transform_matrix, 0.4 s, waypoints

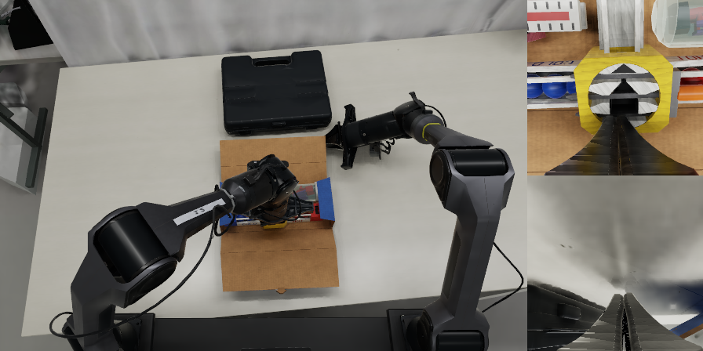R 444 -140 22, 11 74 -66, -99 14 -1, 0. L 241 -5 62, -2 2 -100, 2 -100 -2, 0. Camera -2 1 868, 39 1 -92, -1 -100 -2
right matrix: -0.088 -0.989 0.115 0.444 -0.658 0.145 0.739 -0.140 -0.748 -0.010 -0.663 0.022; gripper: 0.000
left matrix: 1.000 0.024 -0.018 0.241 0.025 -0.999 0.022 -0.005 -0.017 -0.022 -1.000 0.062; gripper: 0.000

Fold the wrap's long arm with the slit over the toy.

right matrix: -0.089 -0.992 0.091 0.420 -0.657 0.127 0.743 -0.132 -0.749 0.007 -0.663 0.066
left matrix: 0.998 0.022 -0.065 0.229 0.027 -0.996 0.081 0.009 -0.063 -0.083 -0.995 0.038
